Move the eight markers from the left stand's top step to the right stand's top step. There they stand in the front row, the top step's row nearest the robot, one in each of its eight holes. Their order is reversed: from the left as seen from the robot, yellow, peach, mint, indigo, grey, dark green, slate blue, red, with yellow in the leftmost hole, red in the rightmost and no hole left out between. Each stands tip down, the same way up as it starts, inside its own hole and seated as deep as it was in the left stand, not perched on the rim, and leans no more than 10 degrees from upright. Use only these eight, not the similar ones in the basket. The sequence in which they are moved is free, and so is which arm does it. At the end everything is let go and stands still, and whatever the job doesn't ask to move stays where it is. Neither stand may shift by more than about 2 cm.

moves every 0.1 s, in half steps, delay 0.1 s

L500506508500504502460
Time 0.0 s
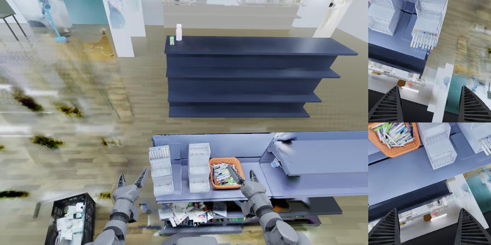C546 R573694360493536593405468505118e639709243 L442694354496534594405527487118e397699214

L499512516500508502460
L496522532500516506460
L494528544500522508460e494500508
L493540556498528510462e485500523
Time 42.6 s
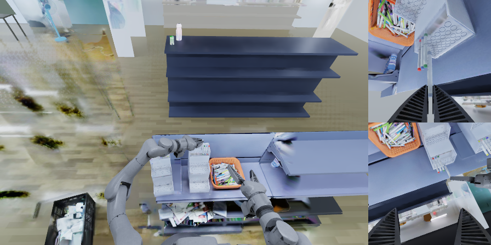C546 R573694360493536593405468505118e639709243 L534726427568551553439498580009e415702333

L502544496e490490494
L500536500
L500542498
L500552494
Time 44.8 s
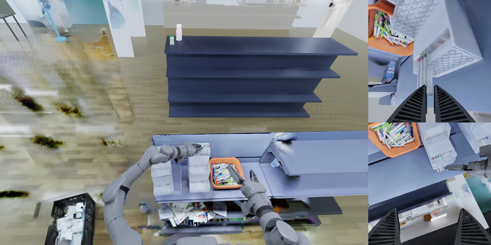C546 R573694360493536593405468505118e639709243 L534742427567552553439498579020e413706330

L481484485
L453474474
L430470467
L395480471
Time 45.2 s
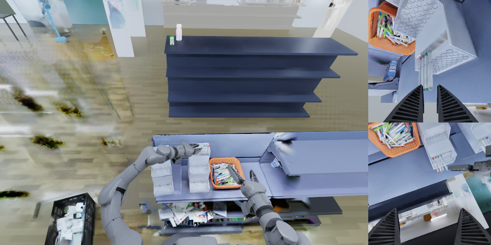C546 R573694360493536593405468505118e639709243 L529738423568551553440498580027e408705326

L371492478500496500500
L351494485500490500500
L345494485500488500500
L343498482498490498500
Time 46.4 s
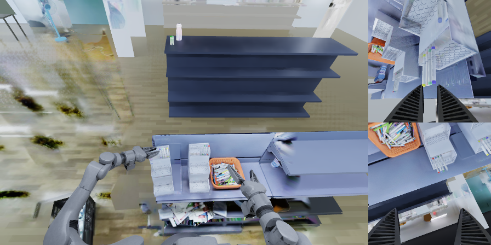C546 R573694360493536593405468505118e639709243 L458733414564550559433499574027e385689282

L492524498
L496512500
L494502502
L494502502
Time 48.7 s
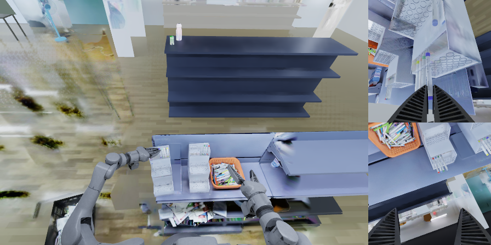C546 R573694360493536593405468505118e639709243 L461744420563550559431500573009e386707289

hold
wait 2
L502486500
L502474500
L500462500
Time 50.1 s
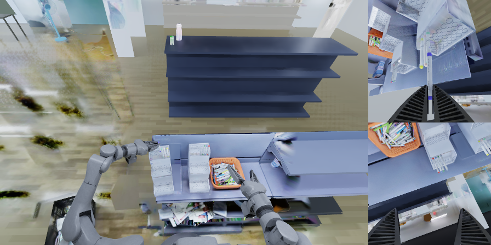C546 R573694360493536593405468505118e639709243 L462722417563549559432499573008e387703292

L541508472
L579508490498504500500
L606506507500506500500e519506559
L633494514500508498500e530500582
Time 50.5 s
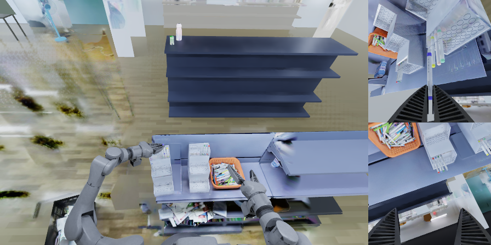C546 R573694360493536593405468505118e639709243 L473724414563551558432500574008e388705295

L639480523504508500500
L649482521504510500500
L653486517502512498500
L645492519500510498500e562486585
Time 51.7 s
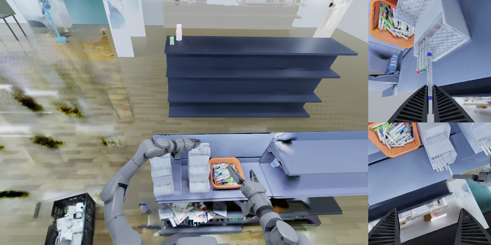C546 R573694360493536593405468505118e639709243 L530726426569550552440499580008e412702331

L498496502
L498496502
L498496502
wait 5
L500506498
L502510498502500502500
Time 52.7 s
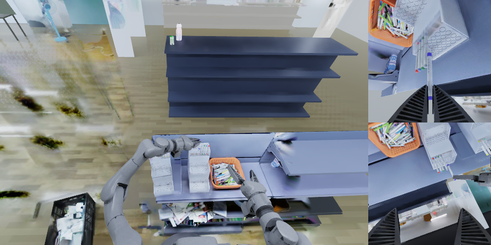C546 R573694360493536593405468505118e639709243 L530726427569550552440499580008e412702331

L502524496
L502534496e488502491
L500548496e488508489
L500544498
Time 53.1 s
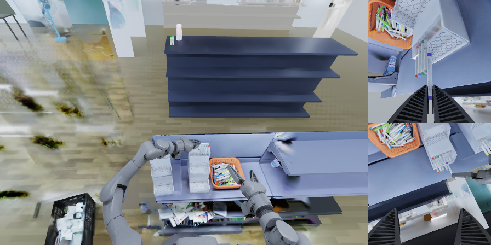C546 R573694360493536593405468505118e639709243 L530730427569550553440499580008e411703330

L500552498
L502556496
L500550496
L502542496
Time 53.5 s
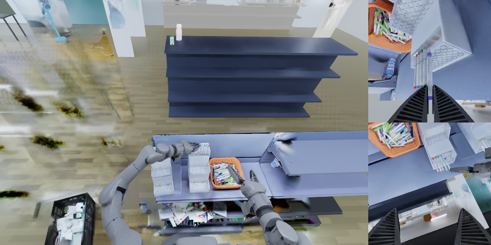C546 R573694360493536593405468505118e639709243 L530738427569550553439498580008e410706328

L502530496
L502522496
L502512496
L500510496
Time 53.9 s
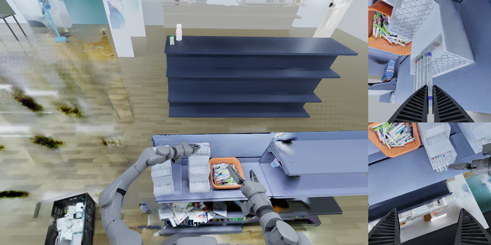C546 R573694360493536593405468505118e639709243 L530742427569550553439499579008e410708328

L502508496
L502508496
L502506496
L502506496
L502506496
L500504496
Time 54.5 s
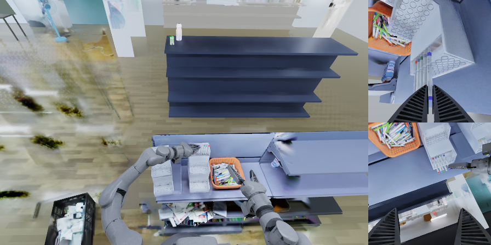C546 R573694360493536593405468505118e639709243 L530743427568550553439498580008e410708328

hold
hold
hold
hold
L500500500502500500521
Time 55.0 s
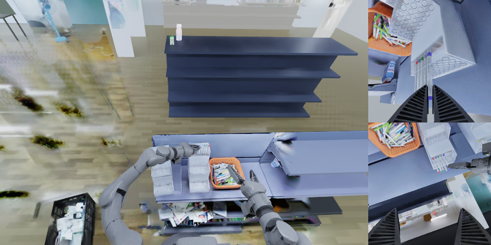C546 R573694360493536593405468505118e639709243 L530743427569550553440498580008e410708327

L500500500502500500521
L492494494500500500514
L484484489
L461474476
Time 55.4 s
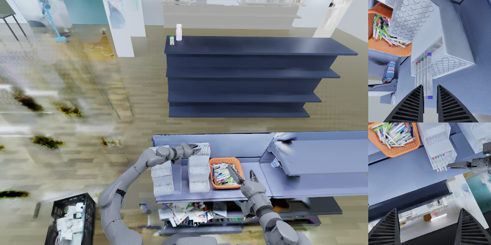C546 R573694360493536593405468505118e639709243 L529743426569550553440498580027e408708326

L440468467
L407476468500496500500
L387488475
L369494480498492500500
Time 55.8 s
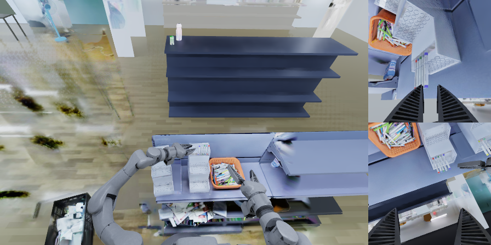C546 R573694360493536593405468505118e639709243 L516736420568549554439498579027e399705317

L361490481498490500500
L357496481498490500500e453476402
L355498485498490500500e463478402
L362516487496490502500
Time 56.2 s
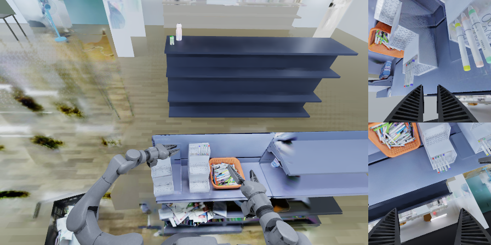C546 R573694360493536593405468505118e639709243 L489732416566549557435499576027e389699299

L366518494496492502500
L388512499500494502500
L406508501e496494460
L438506501e497516480
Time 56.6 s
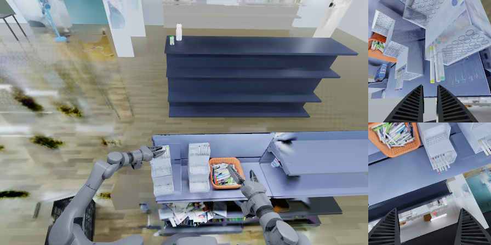C546 R573694360493536593405468505118e639709243 L467732415564549559433498574027e385693285

L462528496494498498500
L484522497
L490504504
L496498502
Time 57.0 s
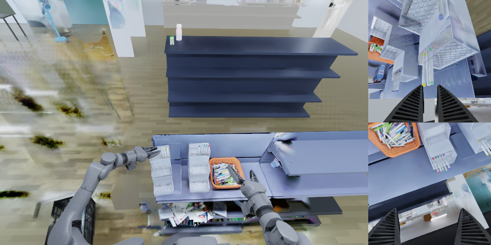C546 R573694360493536593405468505118e639709243 L460735414564550559432500573027e385694283

L498498502
L498496502
L500496504
L500496502
L498498502
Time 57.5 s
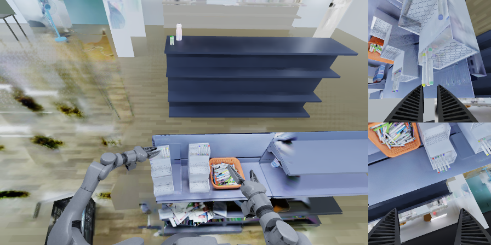C546 R573694360493536593405468505118e639709243 L460735414564550559432500573027e385694283

hold
hold
hold
L504510508
L509518514
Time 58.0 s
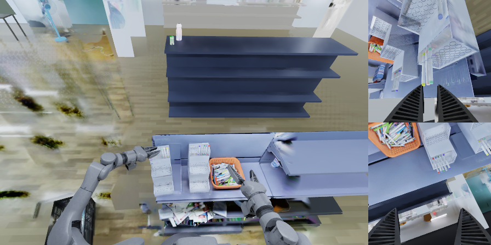C546 R573694360493536593405468505118e639709243 L460735415563550559432499573027e385695283

L519526519
L521532519e507558530
L519528517e509558528
L524534507
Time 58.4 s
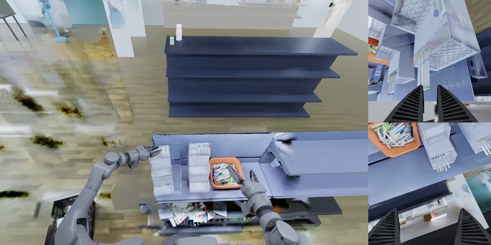C546 R573694360493536593405468505118e639709243 L462739419563549561431498573027e386701287

L518524505
L508516504
L502506502498500502488
L500504500498500502488e504516506
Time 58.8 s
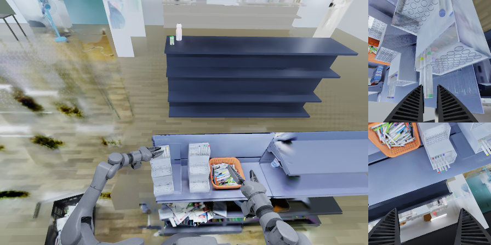C546 R573694360493536593405468505118e639709243 L465743420564549559432499573024e386706290

L500500500500500500485e504520504
L504506496498500500493
L502510496
L500510496
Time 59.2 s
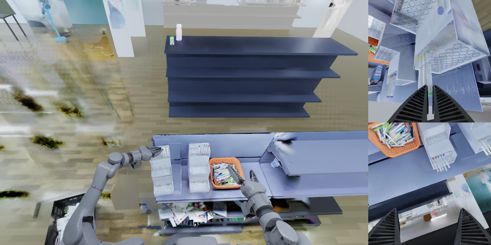C546 R573694360493536593405468505118e639709243 L465742421563549560432499573009e387708290

L500508496
L500508496
L498508496
L498508498
L498508498
L498508498
L498508498
L498508498
L498508498
L498508498
L498508498
L498496498
L498484498
L500468498
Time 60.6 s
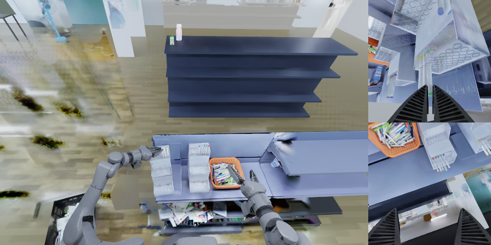C546 R573694360493536593405468505118e639709243 L465742421563550560432499573009e387707291

L504452498
L506442498
L506438498
L506430496
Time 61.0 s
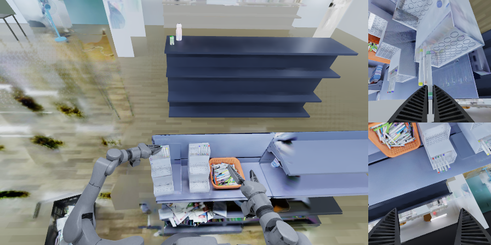C546 R573694360493536593405468505118e639709243 L464734420562551559431499573009e387705292

L506424492
L511444475
L516466459
L538492466500504500500
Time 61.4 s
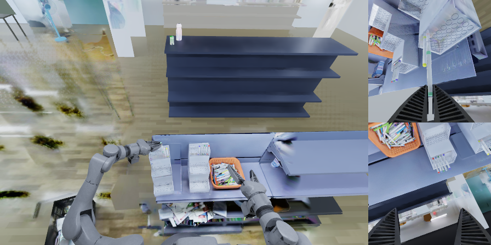C546 R573694360493536593405468505118e639709243 L466722417563550560431499573009e387702294

L559506481
L600500499500506498500
L630494512502508498500e528508577
L651486517502512498500e542498594
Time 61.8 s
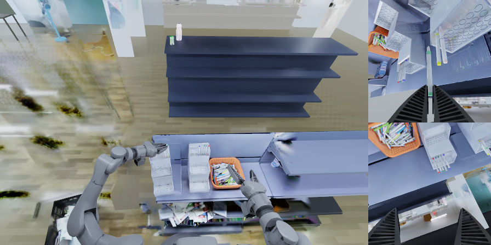C546 R573694360493536593405468505118e639709243 L479725415563552558433500574009e389705299

L651468527506512498500
L653472527504512496500
L651480525502510496500
L621488530502506498500e559476573
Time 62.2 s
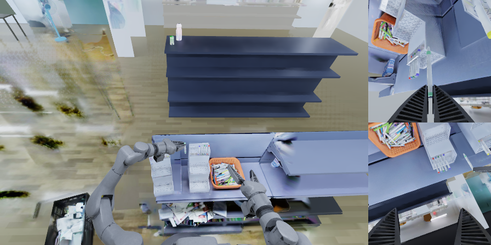C546 R573694360493536593405468505118e639709243 L508725420567551553438500578009e400706317

L597492533e545464554
L556478535
L539480524
L519488513
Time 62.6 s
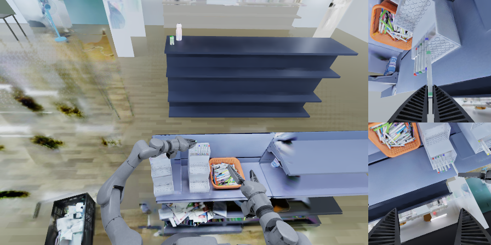C546 R573694360493536593405468505118e639709243 L523726425568551552440500580009e408702328

L510488506e502488502
L504488504e498488500
L502486504
L504490502
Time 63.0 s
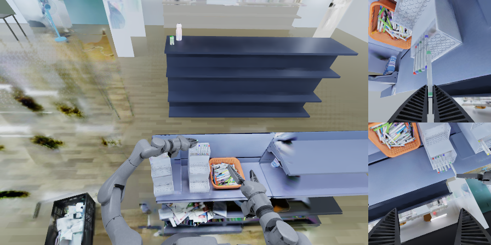C546 R573694360493536593405468505118e639709243 L525726426568551552439499580009e409701329

L504490500
L502492500
L502494500
L502496500
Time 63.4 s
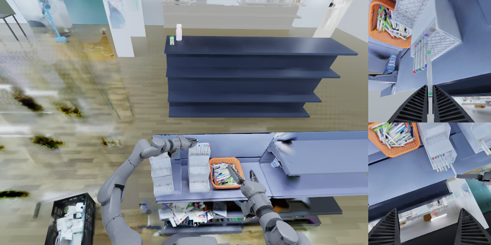C546 R573694360493536593405468505118e639709243 L525725426568550553439499580009e409701329

hold
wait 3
L502506500500500504500
L506512500500500508500
L504526500500500508500
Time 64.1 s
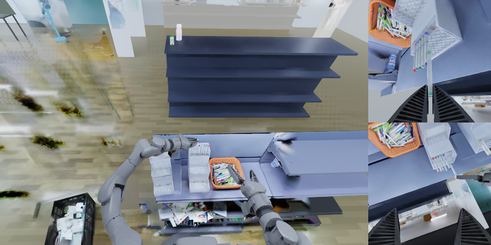C546 R573694360493536593405468505118e639709243 L526724426568551553440499580008e409700329

L500534500e494490496
L496544502e488496491
L494538502
L498546500
